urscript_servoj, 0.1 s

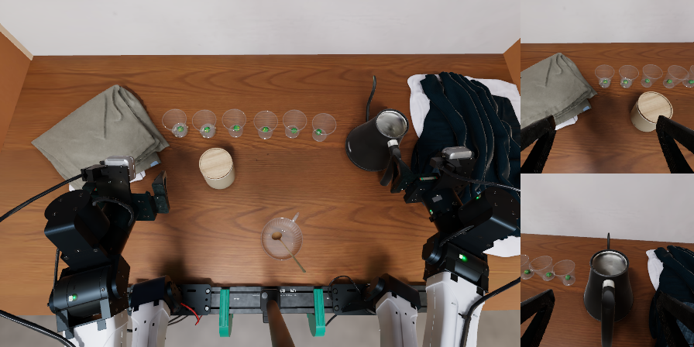R joints -30 44 27 -4 -33 -11, 292 -309 225, 95 9 -30, 9 -100 -2, 95. L joints 15 35 41 -38 14 8, 244 271 248, 87 -1 -50, -2 -100 0, 95. Camera 60 32 786, 33 -1 -94, 0 -100 0
servoj([-0.5213, 0.7731, 0.4688, -0.0613, -0.5846, -0.1833]) # right
rq_move(1) # right
servoj([0.2557, 0.6055, 0.7185, -0.6550, 0.2382, 0.1337]) # left
rq_move(3) # left

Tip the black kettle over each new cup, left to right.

servoj([-0.5382, 0.7760, 0.4889, -0.0889, -0.5955, -0.1930]) # right
rq_move(0) # right
rq_move(0) # left
